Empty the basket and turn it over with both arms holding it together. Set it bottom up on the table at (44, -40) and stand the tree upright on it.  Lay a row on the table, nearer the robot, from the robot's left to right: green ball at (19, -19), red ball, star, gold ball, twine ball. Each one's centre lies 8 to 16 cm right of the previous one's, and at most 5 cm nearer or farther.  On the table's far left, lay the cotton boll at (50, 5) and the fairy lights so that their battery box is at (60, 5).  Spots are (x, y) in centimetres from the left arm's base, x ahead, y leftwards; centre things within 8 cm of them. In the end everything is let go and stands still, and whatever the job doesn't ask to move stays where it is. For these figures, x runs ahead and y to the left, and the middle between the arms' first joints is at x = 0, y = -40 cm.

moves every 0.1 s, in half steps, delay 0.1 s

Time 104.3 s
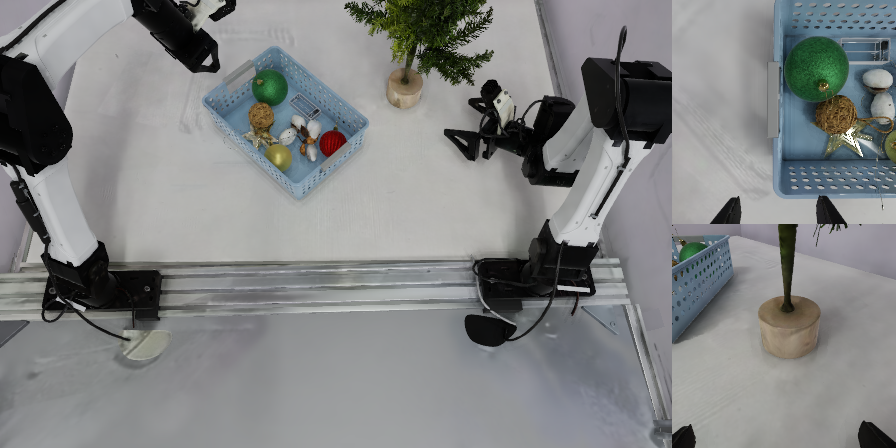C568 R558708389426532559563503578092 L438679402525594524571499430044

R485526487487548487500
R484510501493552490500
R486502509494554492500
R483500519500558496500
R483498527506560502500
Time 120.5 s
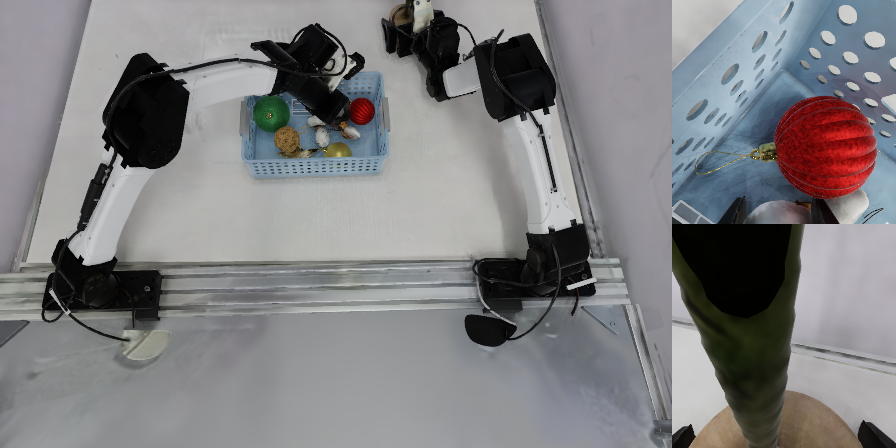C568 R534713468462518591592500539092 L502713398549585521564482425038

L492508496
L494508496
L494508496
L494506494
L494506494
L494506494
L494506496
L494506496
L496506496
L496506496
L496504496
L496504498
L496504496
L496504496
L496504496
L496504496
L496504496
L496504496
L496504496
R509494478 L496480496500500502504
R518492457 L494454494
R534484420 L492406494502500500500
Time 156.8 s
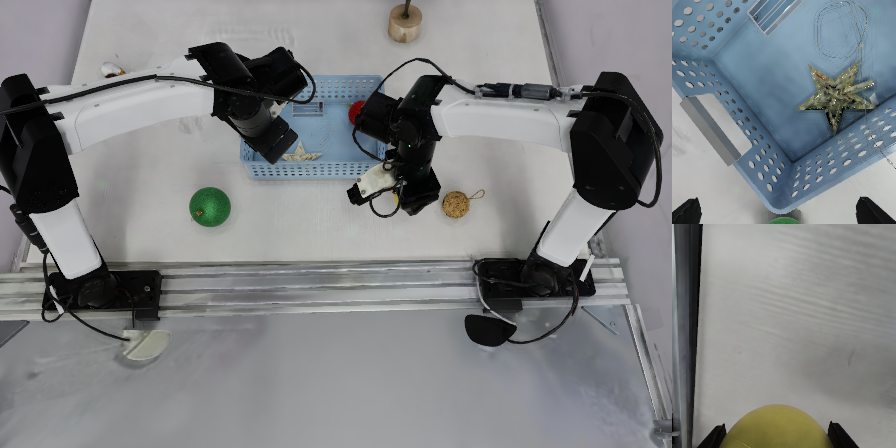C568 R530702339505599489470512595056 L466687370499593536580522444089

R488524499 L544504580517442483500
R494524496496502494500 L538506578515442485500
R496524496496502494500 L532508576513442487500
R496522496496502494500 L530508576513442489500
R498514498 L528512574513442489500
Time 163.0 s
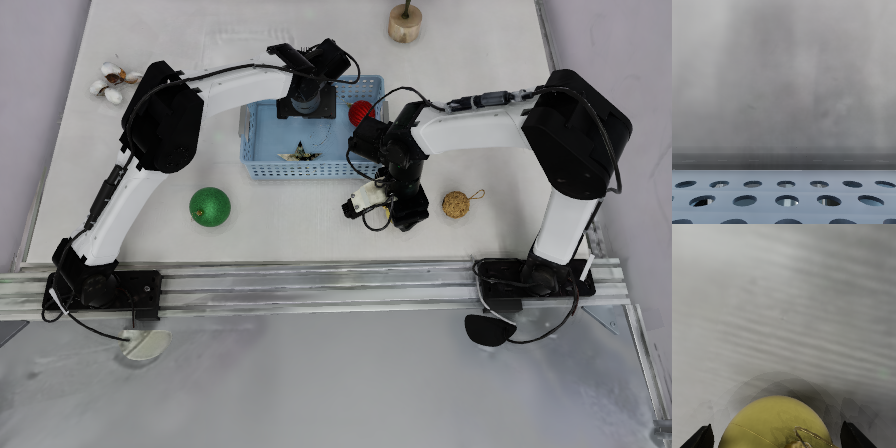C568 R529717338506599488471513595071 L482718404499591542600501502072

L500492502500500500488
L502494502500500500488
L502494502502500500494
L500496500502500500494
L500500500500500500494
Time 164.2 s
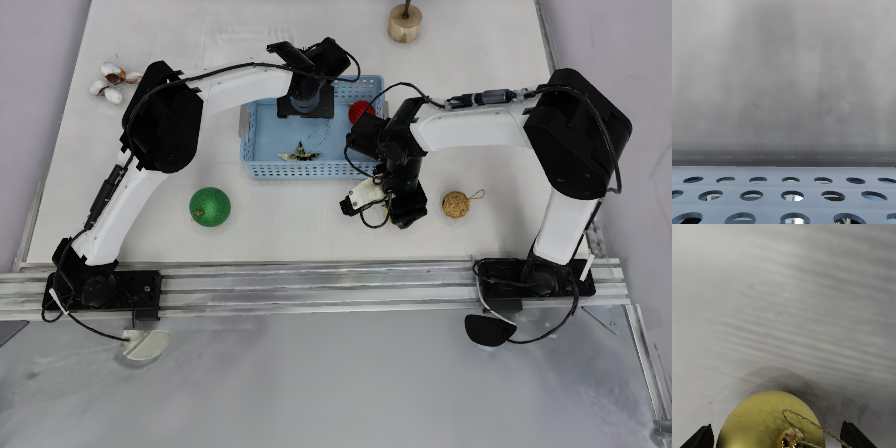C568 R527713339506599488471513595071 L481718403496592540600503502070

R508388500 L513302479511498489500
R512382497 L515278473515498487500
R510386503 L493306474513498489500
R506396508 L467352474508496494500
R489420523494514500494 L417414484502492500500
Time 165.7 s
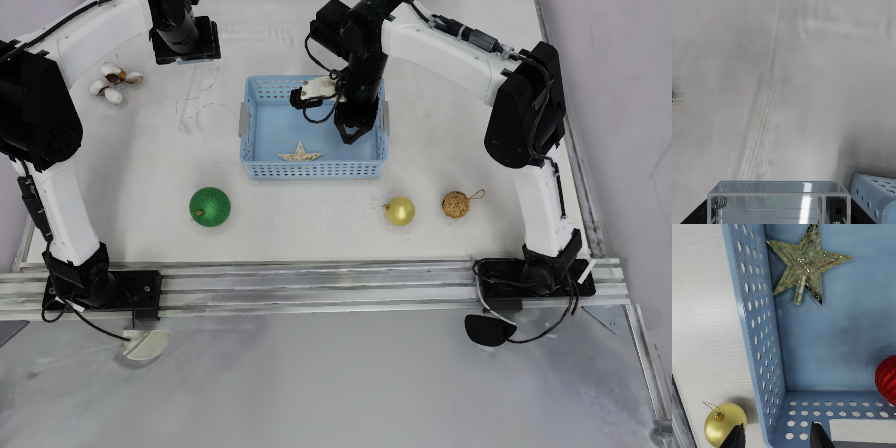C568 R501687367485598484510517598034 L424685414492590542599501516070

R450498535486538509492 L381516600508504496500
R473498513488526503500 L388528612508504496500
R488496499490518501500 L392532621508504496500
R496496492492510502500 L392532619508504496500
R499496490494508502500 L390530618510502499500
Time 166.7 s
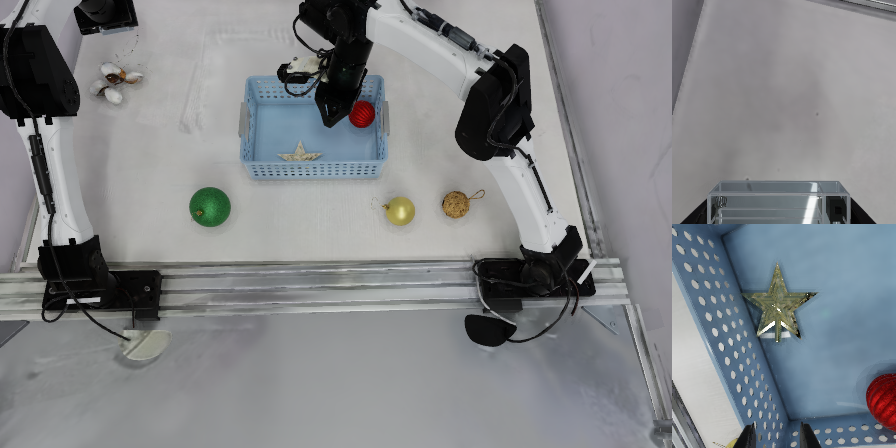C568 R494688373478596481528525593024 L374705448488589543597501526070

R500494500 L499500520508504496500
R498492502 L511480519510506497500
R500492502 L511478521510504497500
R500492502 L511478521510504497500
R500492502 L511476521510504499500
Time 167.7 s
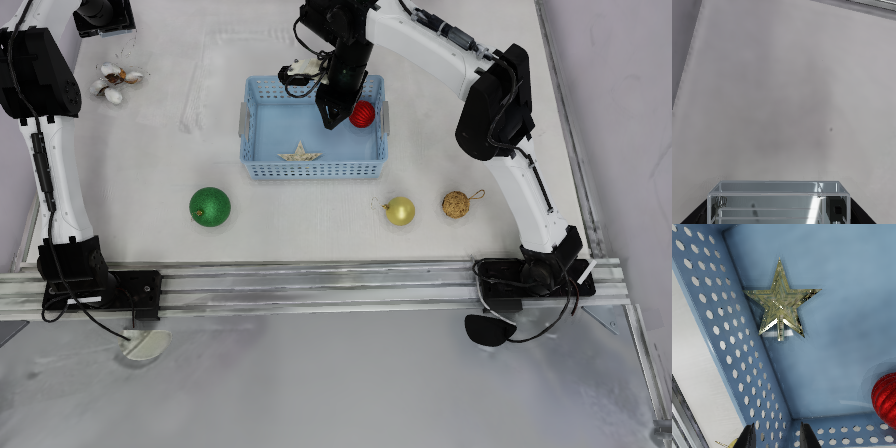C568 R494688372478596480529525592024 L372707451489589545597499524070

L502496500
L502496500
L502496500
hold
hold
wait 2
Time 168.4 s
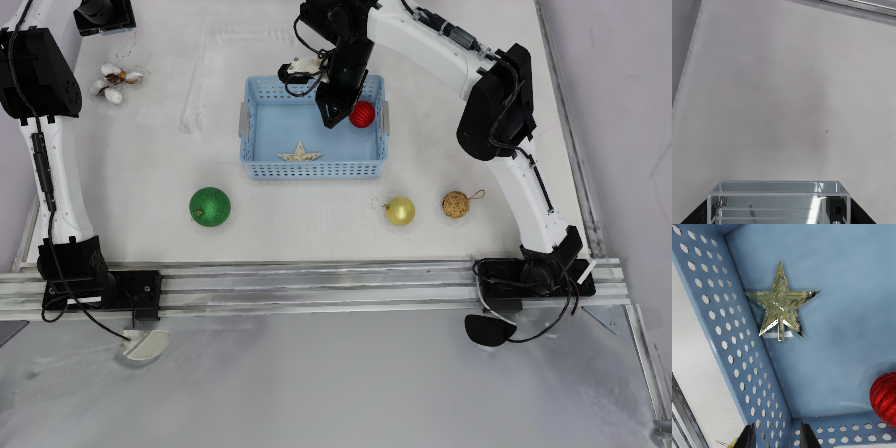C568 R494687372478596481528525593024 L372707452490588546597499524070

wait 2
R490524495500498492500 L500520498
R478546491501496486500 L500538498494500500500
R469572486503492482500 L500548496494500500500
R467606478501492474500 L500556496492500500500
R475622473500492470500 L500562496492500500500
R483598487501496476500 L500560496492500500500
R490582495503500482500 L500558496492500500500
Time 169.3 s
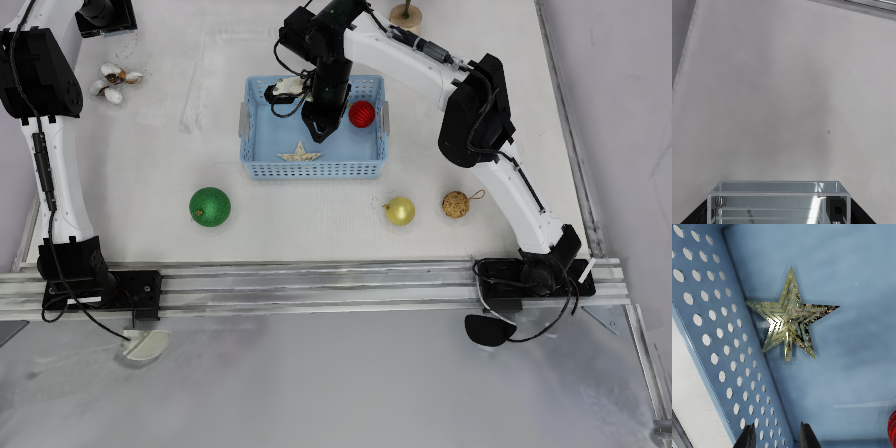C568 R488697369486597481524522594024 L372709452490589545597499524070

R494568502503502488500 L500554496492500500500
R496566502501504490500 L500552496494500500500
R500572494499502488500 L500548498494500500500
R503574490497502486500 L500542500
R505568490497502486500 L500540498
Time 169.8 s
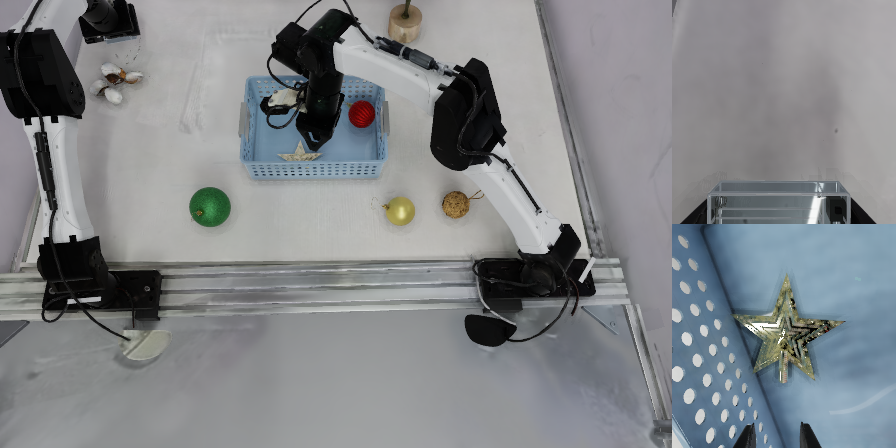C568 R486704369487598482525520595024 L372713451490590543597499524070

R505566490497500486500 L500538498
R507564488497500486500 L500532500
R509566488497500486500 L500530500
R509568486497500486500 L500530498
R509568486497502486500 L500530498
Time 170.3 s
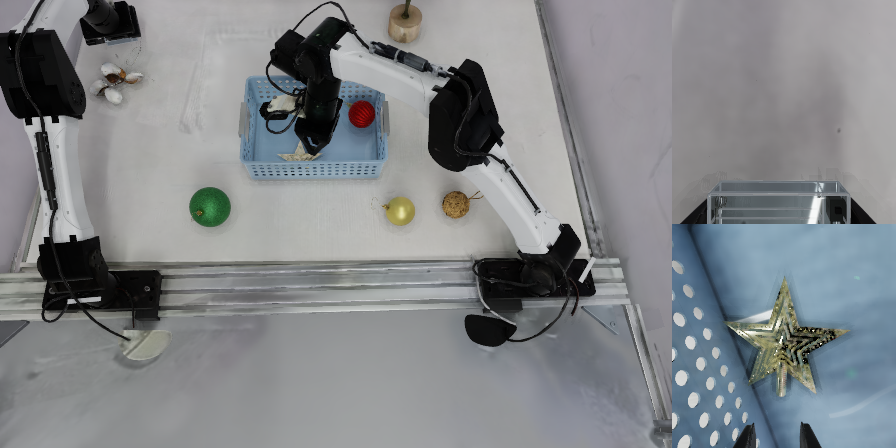C568 R486707369488598482525520595024 L372714451490590542597499524070

R507560488497502488500 L500528498
R509554488497502488500 L500524496
R509548488497500488500 L500516496
R511546489497500488500 L500506498
R511546489497500488500
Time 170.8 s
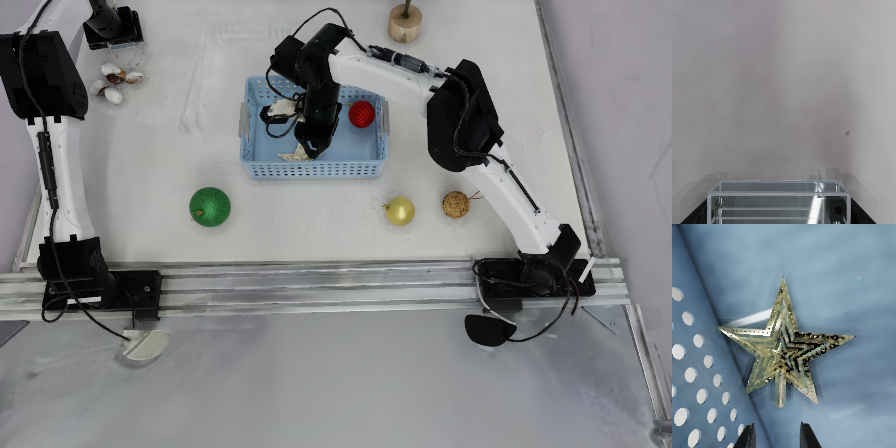C568 R486709369487598482525520595024 L372718451490590541597500524070

R511546489497500488500
R511542489497500488500
R508530492499500490500
R504512496
R502496500
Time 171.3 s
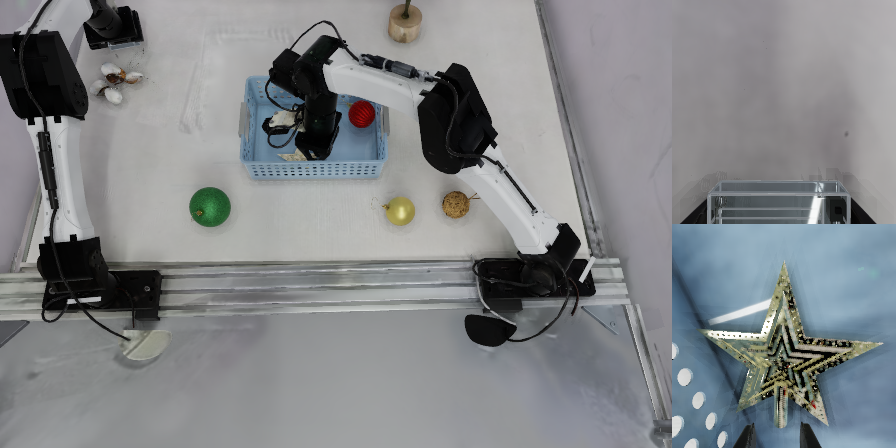C568 R487716367493598481526520594024 L372718451490590542597500524070

R502492502
R502492502
R500492500
R500492500
R500492500
R500492500
R500492500
R498492502
R498492502
R498492502
R502496500
R504496498
R506502496
R504502498
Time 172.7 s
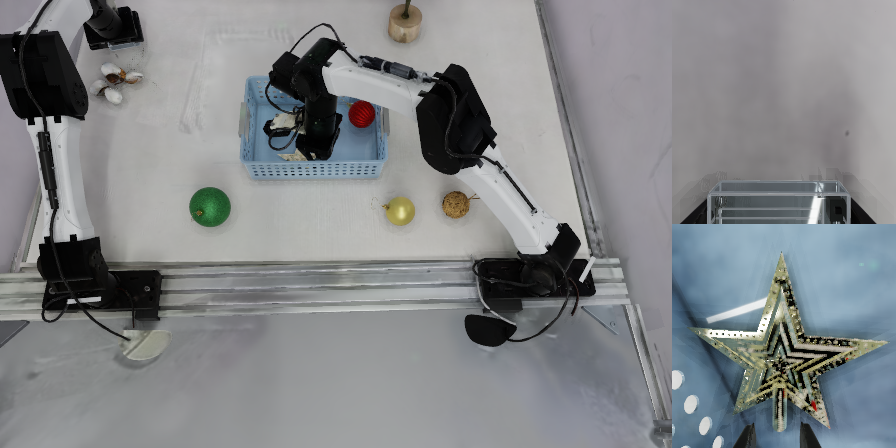C568 R488718366496598480526521594024 L372718451490591541597500524070

R496500504502500506500
R492500508504500508500
R492504508504500508500
R492512508504500508500
R492512506504500506500
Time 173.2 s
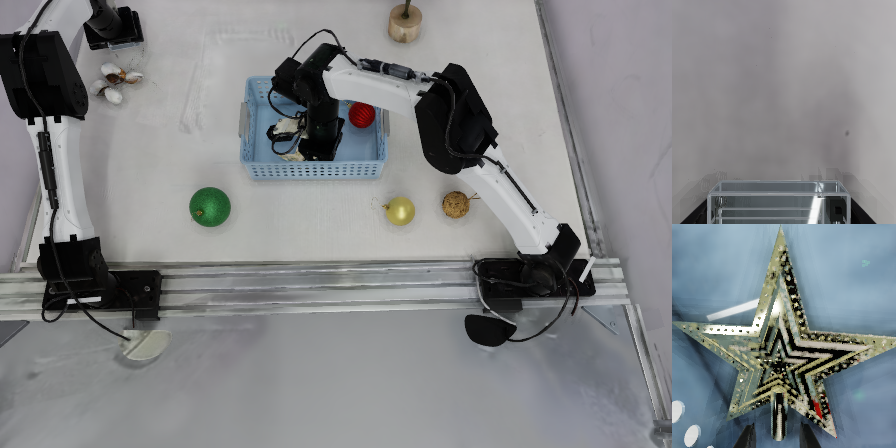C568 R489719366496598480526521594024 L372718451490591541597500524070

R492510506
R492510506
R494510506
R494510506
R494510506
R494510506
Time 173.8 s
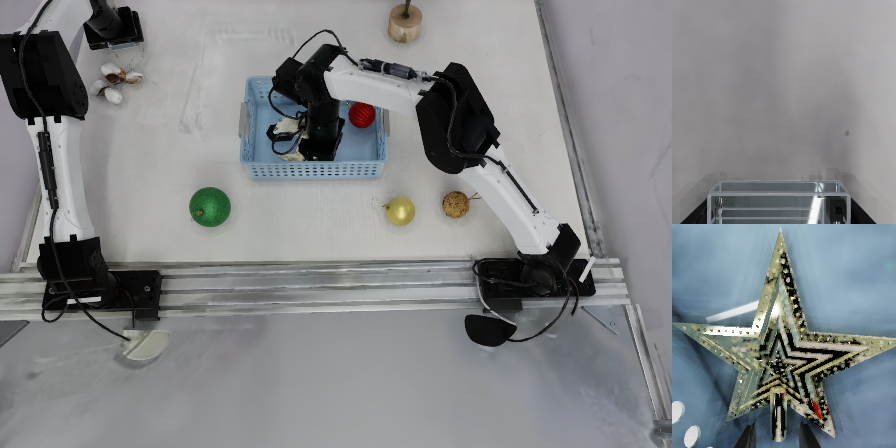C568 R489719366495598481526520594024 L372718451490591541597500524070

R494510506
R494510506
R494510504
R494510504
R496510504
R494508504
R494510504
R496510504
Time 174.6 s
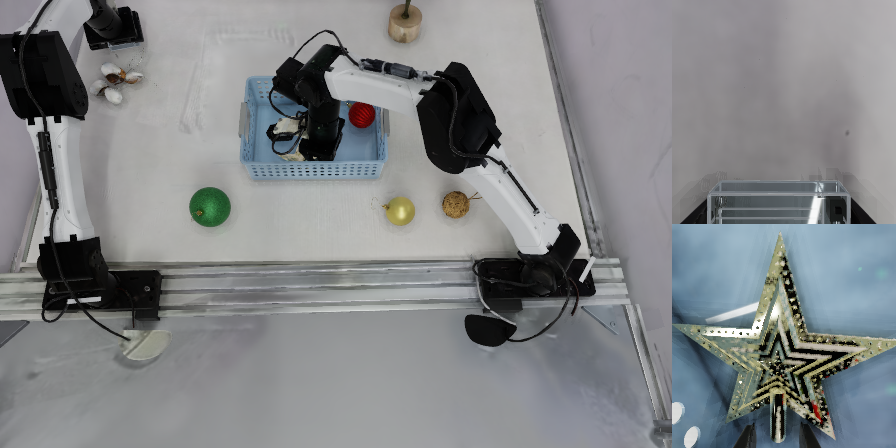C568 R489719366494598481526520594024 L372718451490591541597500524070

R496508504
R496506504
R498504502
R498504502500500502494 L500498500500500500521
R498504502500500502494 L498498500500500500521
R498504500498500500488 L500498500500500500516
R500504498498500500490
R502502496498500498492
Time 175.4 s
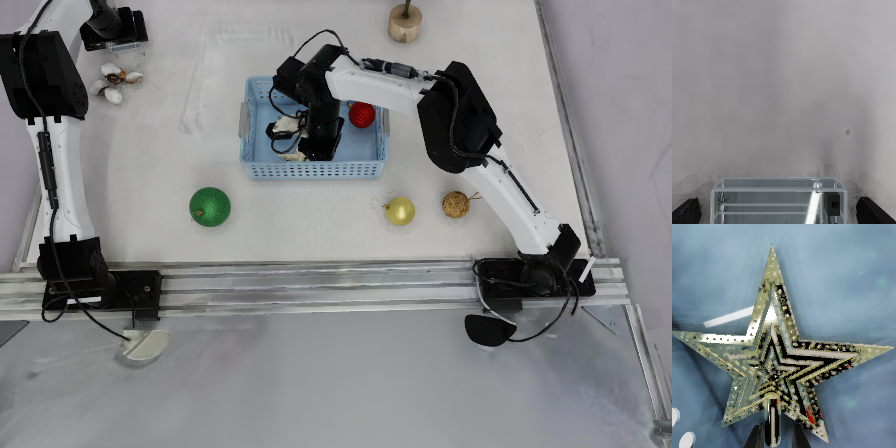C568 R487719368491598483526519595008 L372718451490591541597500524090

R509502490494500496495
R511502491494500496495
R511502491494500496495
R509502490494500496504
R508502492496500496500
R506502492
R506502494
R506502494
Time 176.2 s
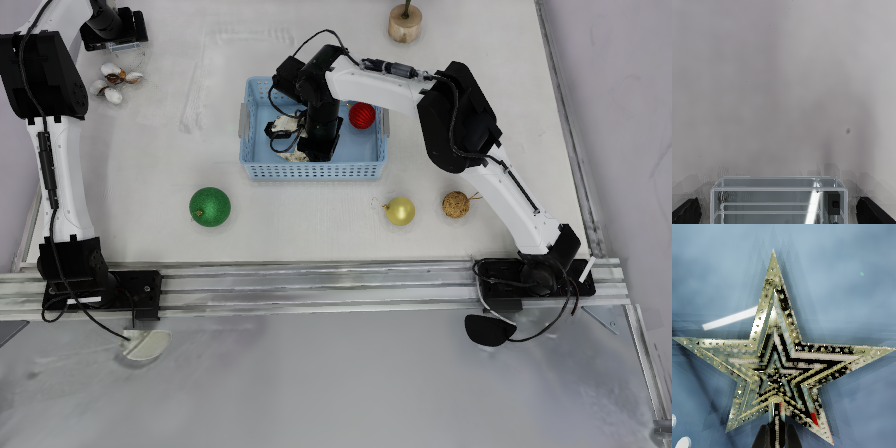C568 R487719367491598483526519595007 L372718451490591541597500524090

R504502494
R504502496
R504502496
R502502498
hold
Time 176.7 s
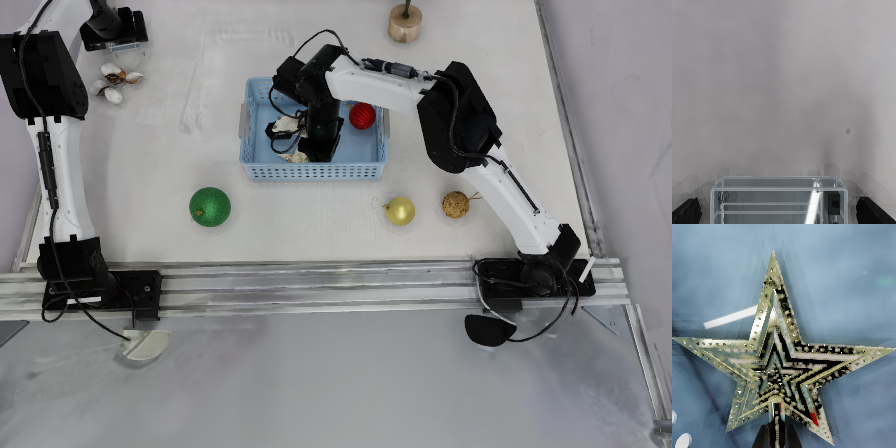C568 R488719367492598482526520595007 L372718451490591541597500524090

hold
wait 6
R502478504502500504500 L500474492
R502454506504500506500 L503448486
R503408514509500514500 L508402470
R503360522515500521500 L512358459
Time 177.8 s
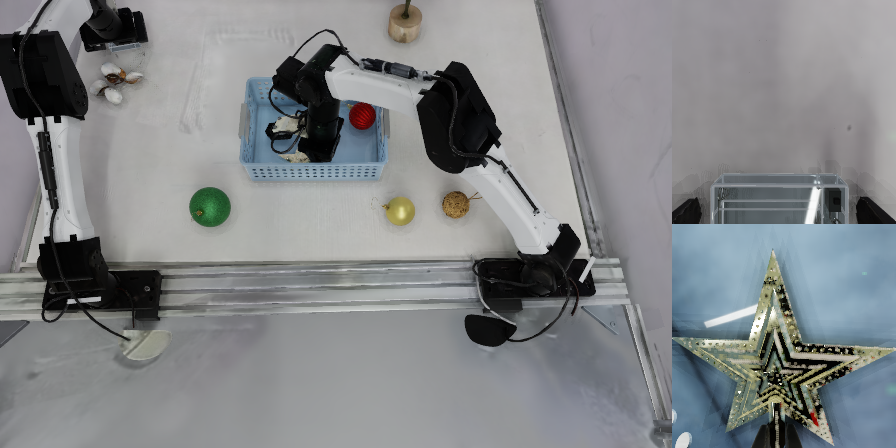C568 R488719367493598481526520594007 L372717449490592539597500524090

R502312532521500529500 L529342443506508502500
R494274542528500539500 L546350432506516504500
R490276542530498544500 L577398408504534506500
R492298532528498541500 L599438397503548510500
R502350494519504527500 L616468386505560512500
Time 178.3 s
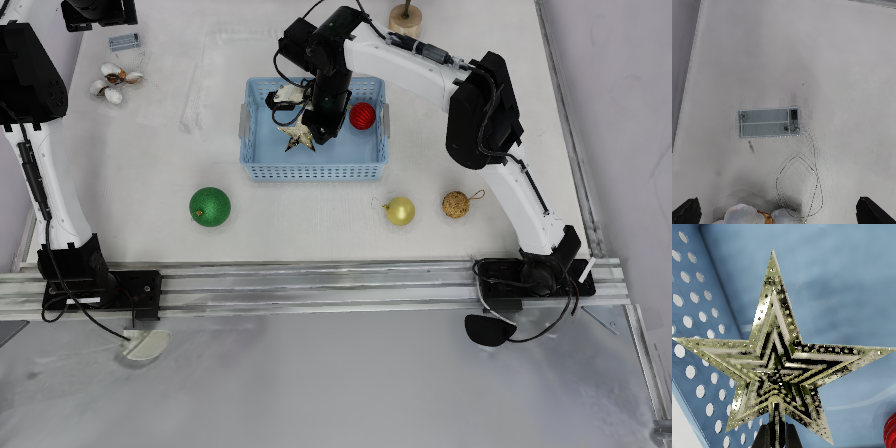C568 R489693370482598489526516595007 L382693435493591541599502513090

R510392468511514517500 L626464396511566511500
R518426423504526508500 L631454413520570509500
R526446385498538502500 L636450421522572509500
R527454363496548500500 L644458427522574509494
R519452365500554502500 L652468428518574509494
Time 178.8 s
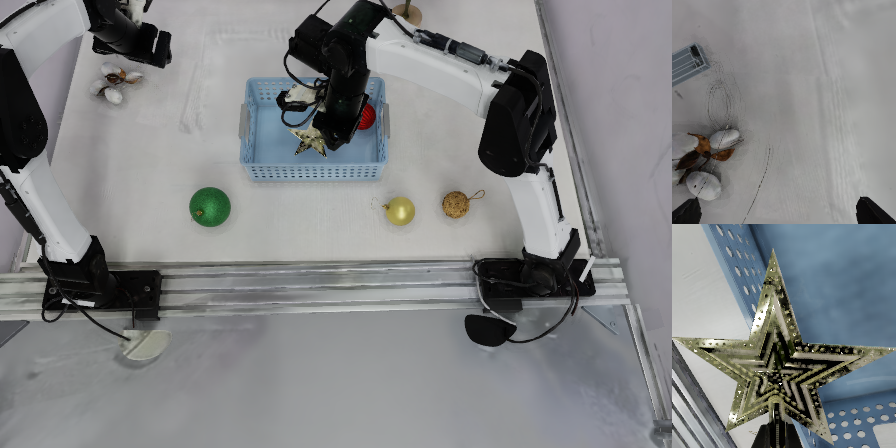C568 R497687352488598484538519590007 L408687412504590544595510471088

R514464381502560502500 L660480436516574509488
R514480393502564502500 L661486442514572509488
R506512424504554504500 L665492454512570509490
R501538450505542510500 L666496463512568509500
R487568485509528516500 L668498475509566511500
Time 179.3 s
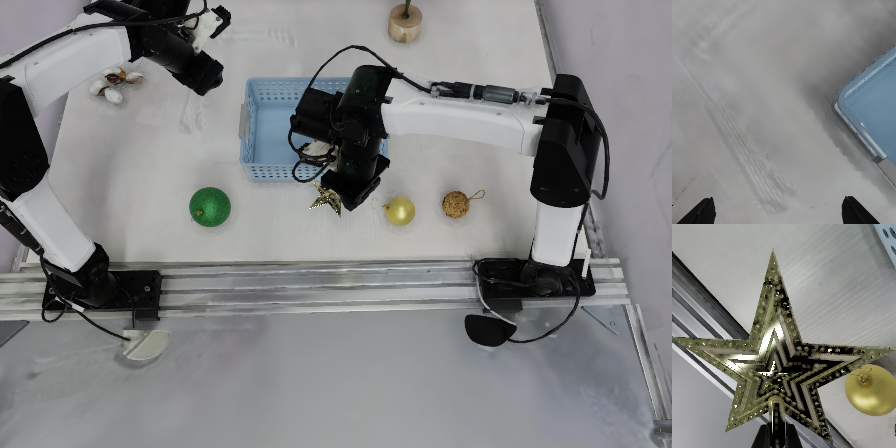C568 R505691327496598481563517576007 L441684399519588544571518432072

R474588507513520521500 L673498489511566511500
R461574520515512527500 L675506493509566511500
R451556523517506529500 L669514485505564514500
R449528523517504527500 L667516479505566514500
R455510524515502523500 L667514477503566514500
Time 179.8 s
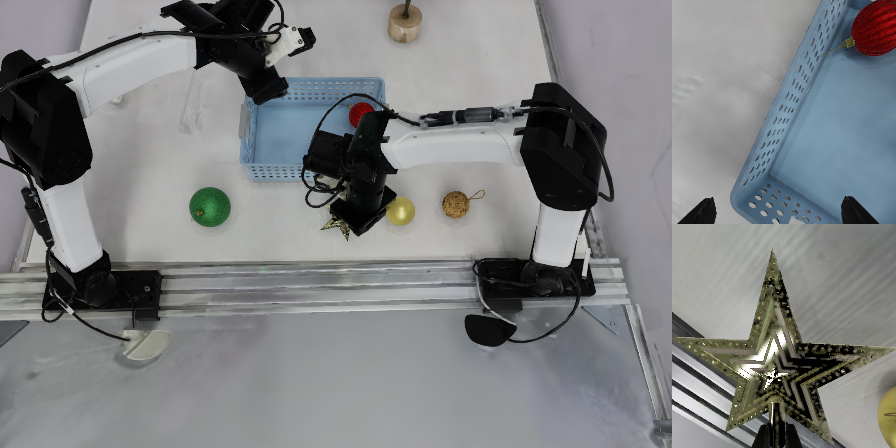C568 R507708325494598482569517571007 L477683397531586540536528411072

R463496520513502521500 L654516472503564514500
R469490518513500517500 L640520471501560516500
R475490517511500515500 L600524473497546514500
R477488517511502513500 L565524477495536514500
R479488513509502512500 L525526481491522512500
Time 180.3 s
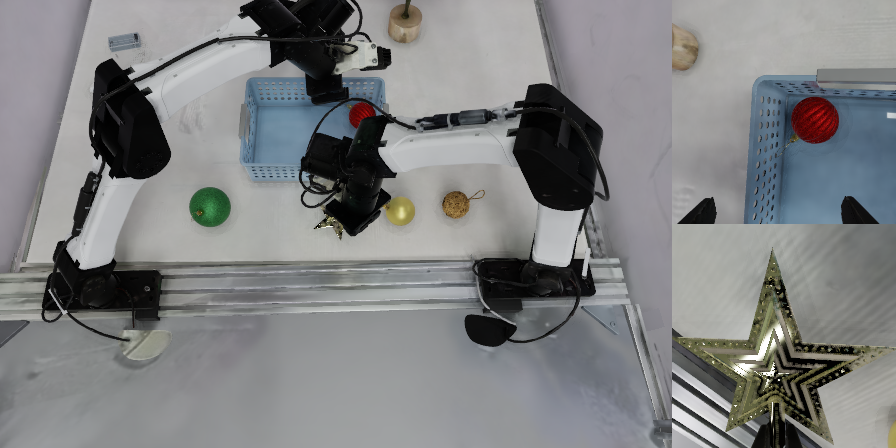C568 R504709326490598484568518571007 L505683393539586533503534406072

R486488509507500510500 L505522486491512510500
R490488505506500508500 L497520488494508506500
R494486504504500506500 L499518490494506504500
R496484504 L502516494494504502500
R498488502 L502516494494504500500
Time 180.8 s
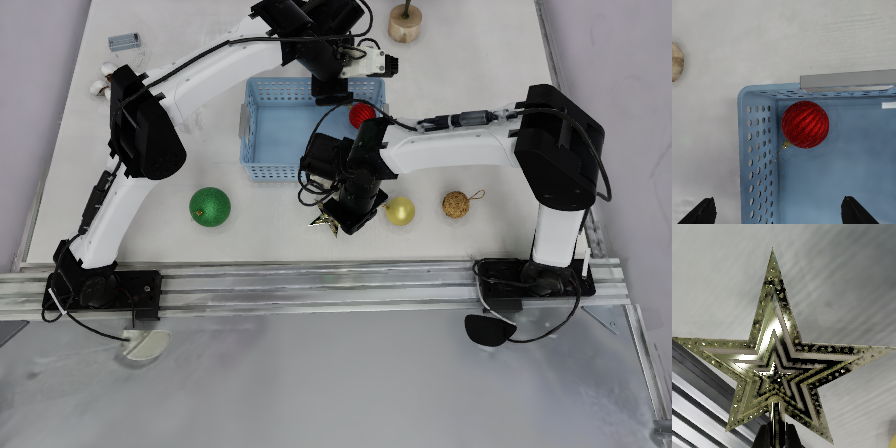C568 R502708328486598488568518571007 L505684392537588530498533406072

R500494500 L504516496
L504512498
L502512500
L502510502
L500508504
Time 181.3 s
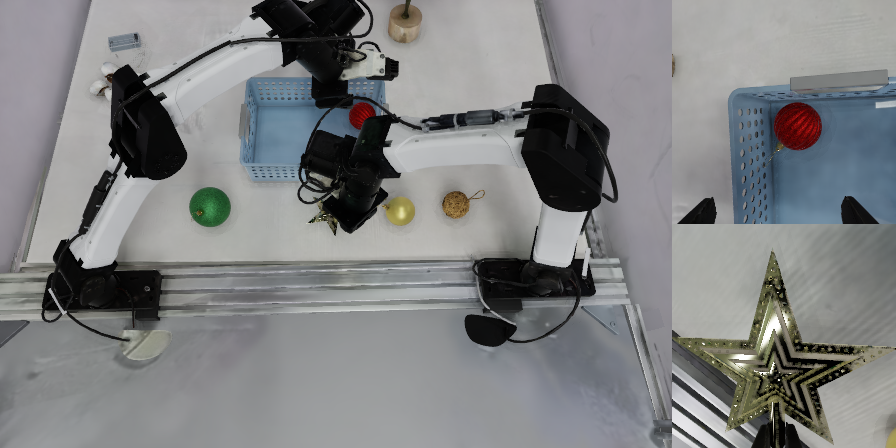C568 R502707328485598488568519571007 L506685391538588527497531405072

L500506504
L500504504
hold
hold
hold
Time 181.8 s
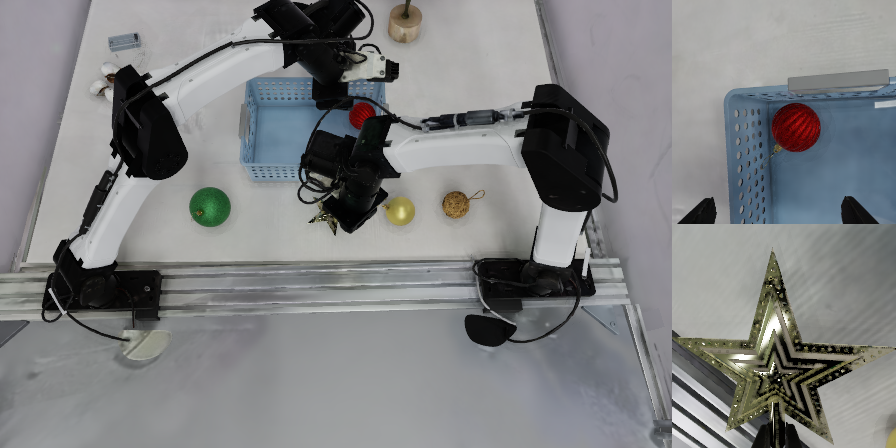C568 R502707328485598488568519571007 L506686391538589527496531405072

hold
hold
hold
hold
hold
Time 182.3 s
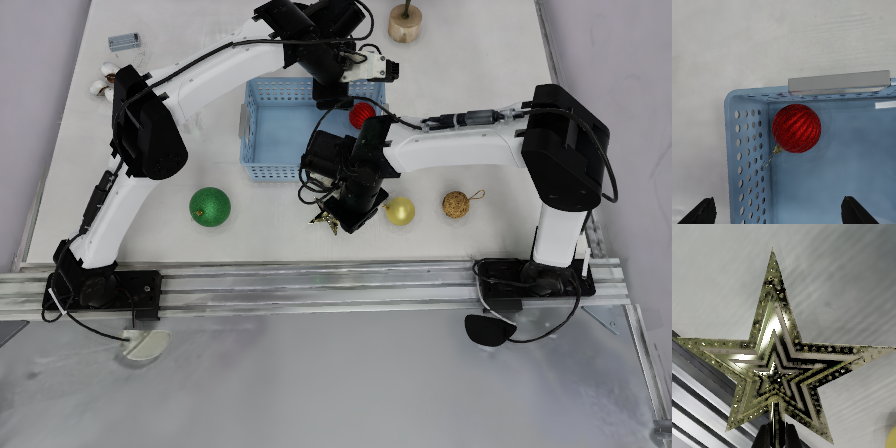C568 R502707327486598488568518571007 L506686391538588527496531405072

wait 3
R498520500 L508518502
R498538500 L516540503
R498548500 L524566507
R502558500 L529588512
R504556498 L533590512
R502550500 L533584512
R500544500 L533570512
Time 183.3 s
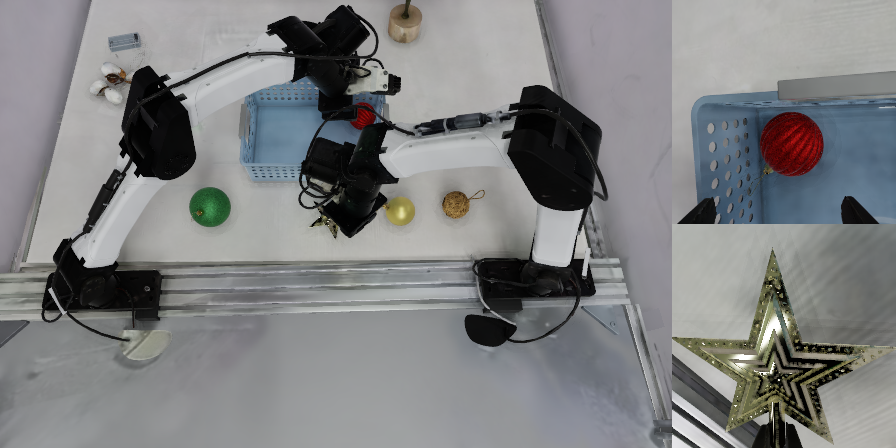C568 R502713328486598488568518571007 L509700393537589526496530405072

R500542500 L531556512
R504538500 L526538507
R504530500 L522532507
R506524498 L520522507
R506522498 L520520507
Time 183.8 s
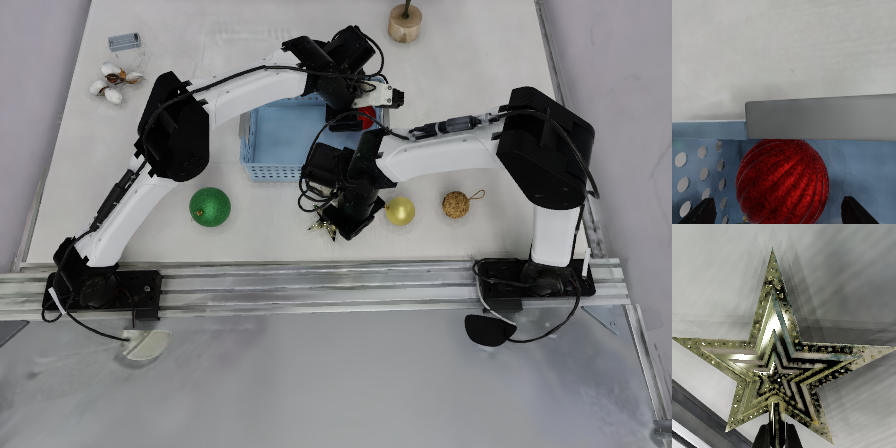C568 R501716328485598488568519571007 L511710395537589526495530405072

R508522498 L518518507
R508522498 L518516505
R508518498 L518512505
R504512500 L518510507
L520508507
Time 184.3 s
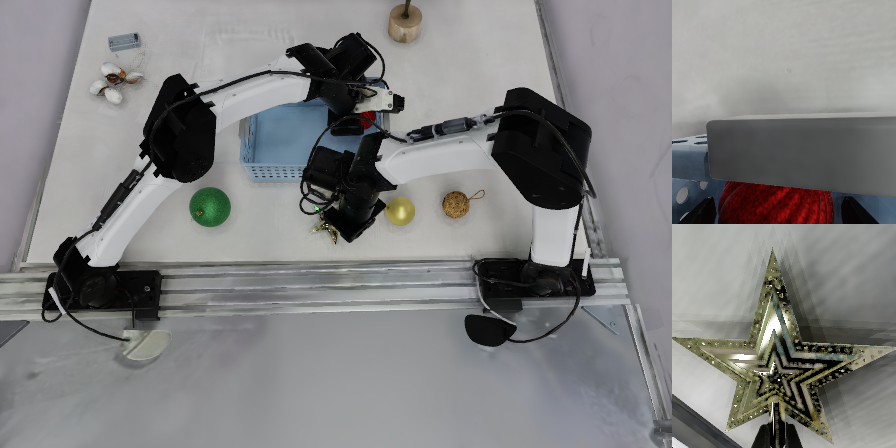C568 R502718327486598488568518571007 L512715395536590525495529404072

L520502507504498496500
L520494507504498496500
L518492505504498496500
L516492505
L514494503
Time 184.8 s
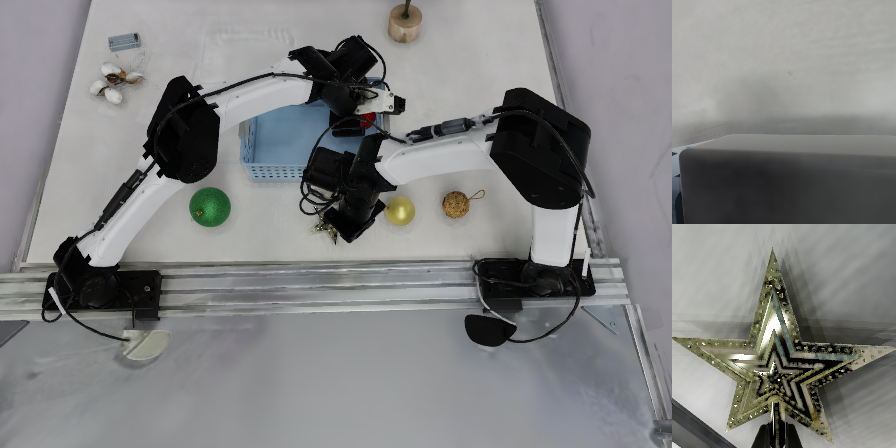C568 R502718327486598488568519571007 L513716396537589526495530405072

L514492503
L512494503
R502500498500500500514 L508494500502496500494
R502500498500500500514 L502494502502496500494
R500498500500500500511 L498496502502498500488
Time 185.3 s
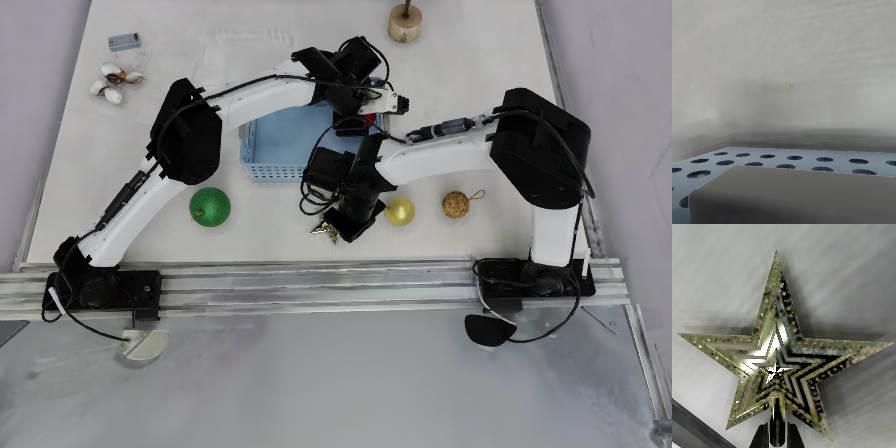C568 R502719327486598488568518571015 L515715396538588527496531405069

R498498502 L494500500500498502488
R498496502 L494500500500500502488
R498496500 L494500500498500502488
R498496500 L496500500498500500494
R498496500 L496500498498500500494
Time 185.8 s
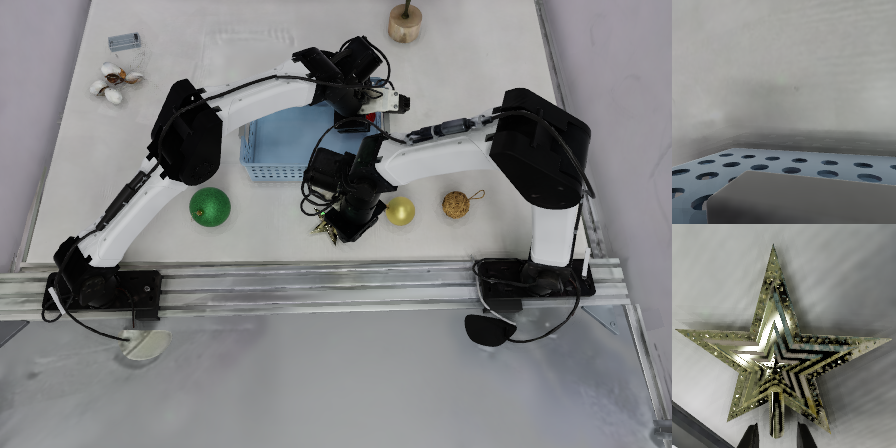C568 R502719327486598488568518571020 L515715396537588528497532405057

R498496502 L496500498498500500494
R498496500 L496500498498500500504
L496500498
L496500498
R498496502 L496500498
L498502498
R498496502 L498500496
L498500496
L498502496
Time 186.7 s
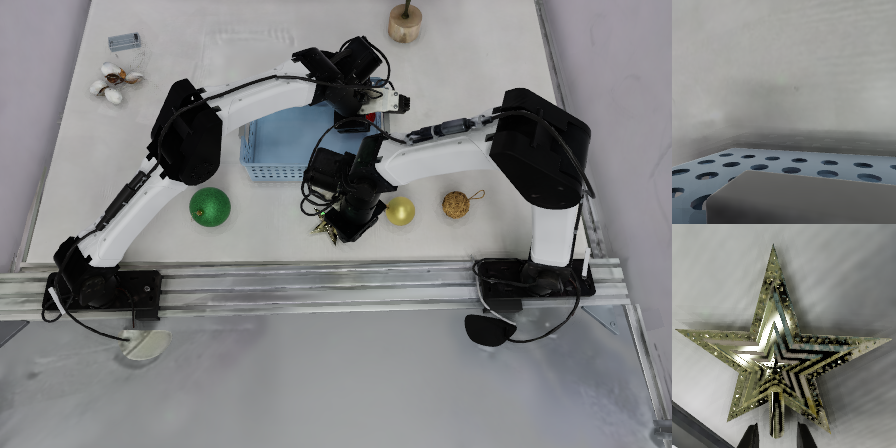C568 R502719327486598488568518571020 L515715396538588528497532405057

L498502496
L498502496
L498500496
hold
L498502496
L498500496
R498472500 L494478494500500500500
R500448500 L491454489502500498500
R500402500 L485418487504500496500
